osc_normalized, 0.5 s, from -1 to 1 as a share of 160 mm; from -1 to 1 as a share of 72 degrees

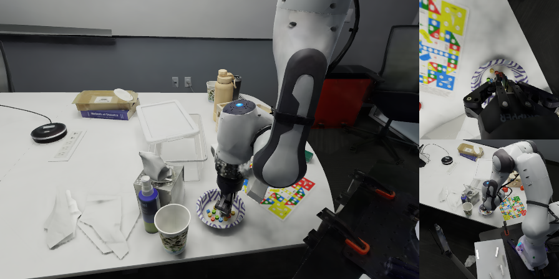R 436 153 34, 0 0 -100, -32 95 0, 12. Camera 167 515 590, 58 -59 -56, -70 -72 4

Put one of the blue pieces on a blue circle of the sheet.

[0.060, -0.149, 0.297, 0.000, 0.035, -0.024, 1.00]
